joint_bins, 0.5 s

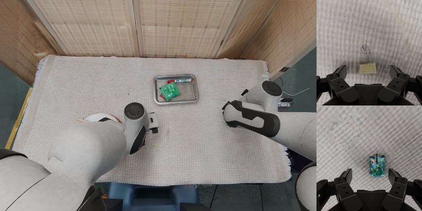R joints -35 25 18 -129 -13 152 -14, 519 -393 51, 0 2 -100, -62 -78 -2, 68. L joints -34 21 8 -144 -11 164 15, 419 70 17, -1 0 -100, -97 -24 0, 82. Camera 219 -14 889, 38 1 -92, 5 -100 2

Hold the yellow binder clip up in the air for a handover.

127 128 129 128 126 128 130 204 128 128 128 128 128 128 128 247
